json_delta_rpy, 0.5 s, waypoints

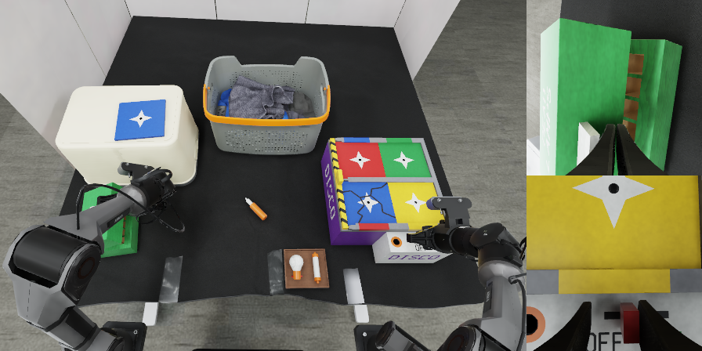R 246 -426 140, 40 0 -92, 1 -100 1, 31. L 314 342 108, 8 64 -77, 20 -76 -61, 0. Camera -4 -7 857, 50 -2 -87, 1 -100 2

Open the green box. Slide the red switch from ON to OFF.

{"right": {"position": {"x": -3.6, "y": 24.6, "z": -0.1}, "rotation": {"roll": 0.6, "pitch": 0.1, "yaw": -0.1}, "grip": 0.30}, "left": {"position": {"x": -11.7, "y": 57.8, "z": 49.1}, "rotation": {"roll": -4.0, "pitch": -0.3, "yaw": 0.2}}}
